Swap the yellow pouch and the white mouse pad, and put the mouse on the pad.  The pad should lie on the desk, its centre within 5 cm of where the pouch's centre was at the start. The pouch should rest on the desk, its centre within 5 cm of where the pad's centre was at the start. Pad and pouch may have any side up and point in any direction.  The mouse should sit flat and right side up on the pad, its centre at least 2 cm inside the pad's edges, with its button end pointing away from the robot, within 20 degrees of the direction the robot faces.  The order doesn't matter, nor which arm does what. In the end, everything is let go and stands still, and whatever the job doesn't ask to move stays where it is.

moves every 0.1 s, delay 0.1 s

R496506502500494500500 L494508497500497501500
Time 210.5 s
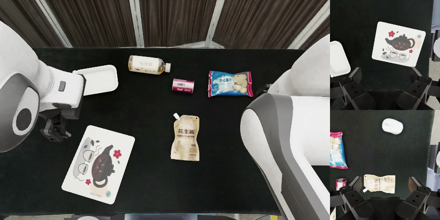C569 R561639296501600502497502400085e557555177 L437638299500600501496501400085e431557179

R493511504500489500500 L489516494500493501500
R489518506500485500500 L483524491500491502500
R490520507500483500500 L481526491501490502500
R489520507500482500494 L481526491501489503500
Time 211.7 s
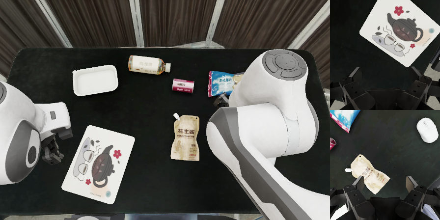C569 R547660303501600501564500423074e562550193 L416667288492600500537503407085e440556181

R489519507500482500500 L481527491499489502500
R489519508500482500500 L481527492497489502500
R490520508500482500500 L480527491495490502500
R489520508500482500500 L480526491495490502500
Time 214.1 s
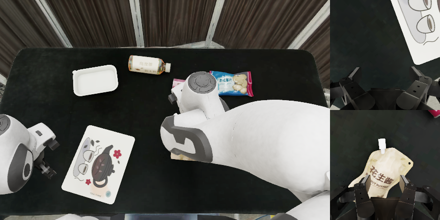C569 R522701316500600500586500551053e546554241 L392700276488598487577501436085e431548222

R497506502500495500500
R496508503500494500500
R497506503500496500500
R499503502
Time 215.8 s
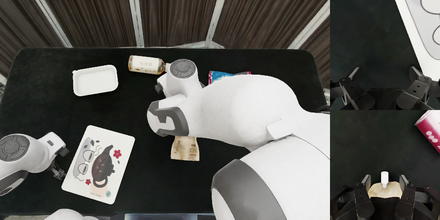C569 R511709330500600500581500558053e539563255 L393716279485599501576512436085e409555240

R498509502 L500501500502500498500
R499504502 L501502499
R499504501 L500502500501500498500
R499505500 L500502501
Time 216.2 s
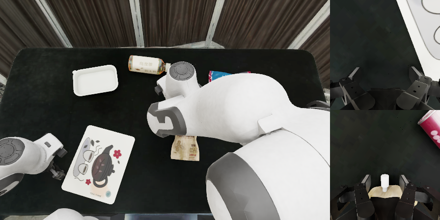C569 R511712330500600500581500558053e538565258 L392716279487599503576512436085e406556241

R499508500 L500504501502500497500
R499508500 L499504500501500498500
R500504501 L498502500
L497500501
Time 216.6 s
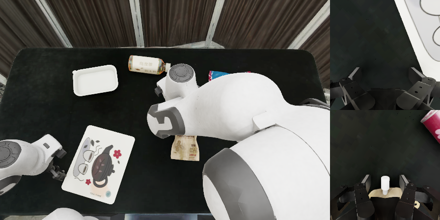C569 R511715330500600500581500558053e537566259 L393718279491599505576510436085e404557242

L497499501
L498499501
L498499501
L498499501
L498499501
L498499501
R500499499500500500460 L501499500499500498500
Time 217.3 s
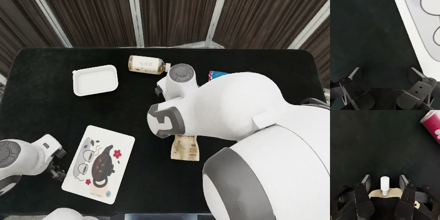C569 R511715330500600500581500558053e537566259 L393718279491599505576510436085e404557242

R500499499500500500460 L504499499497500496500
R500499499500500500460 L507499498498500497500
R500499499500500500460 L509498497
R500499499500500500468 L510499500
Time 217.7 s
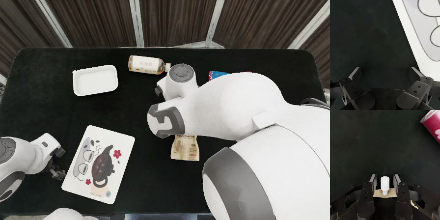C569 R511715330500600500581500558028e537566259 L394717278495600503577506436085e405556241

R500500500500500500477 L509500502500499500500
R500500500500500500484 L510500502
R500500500500500500484 L510500502500498500500
R500500500500500500484 L510500502
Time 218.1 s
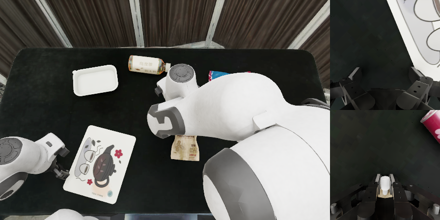C569 R511715330500600500581500558016e537566259 L397717279494600503577506437085e406556242

L511500502500498500500
R500491500 L511500502
R500481500 L511500502500499500500
R503469500 L510500502500498500500
